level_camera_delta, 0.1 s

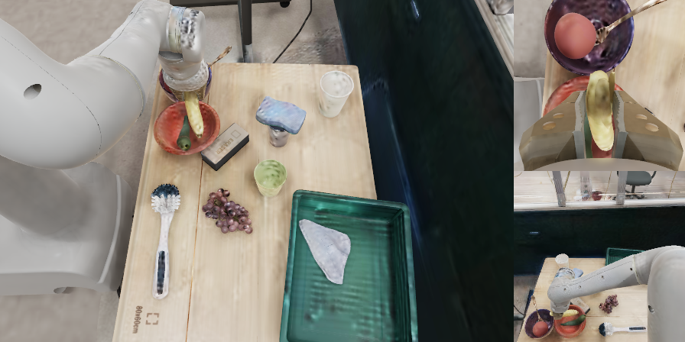R -160 730 585, -6 97 25, 99 3 12, 31. Camera 853, 0 89 45, 100 0 0

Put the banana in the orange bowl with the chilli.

R499525499500500500469
